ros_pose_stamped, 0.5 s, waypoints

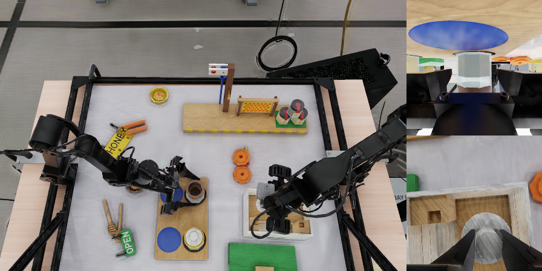R -111 -179 116, 5 35 -94, 99 -14 1, 20. L -60 28 48, -13 -92 -38, 99 -14 0, 79. Camera -314 8 1000, 43 -1 -90, 0 -100 1
right_pose: {position: {x: -0.1111, y: -0.1787, z: 0.1164}, orientation: {x: -0.741, y: -0.647, z: -0.136, w: 0.115}}
right_gripper: {position: 0.0203}
left_pose: {position: {x: -0.0604, y: 0.0282, z: 0.0482}, orientation: {x: 0.629, y: 0.544, z: -0.418, w: 0.366}}
left_gripper: {position: 0.0787}

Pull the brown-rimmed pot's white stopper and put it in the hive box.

right_pose: {position: {x: -0.1112, y: -0.1785, z: 0.0858}, orientation: {x: -0.742, y: -0.647, z: -0.136, w: 0.114}}
right_gripper: {position: 0.0101}
left_gripper: {position: 0.0795}
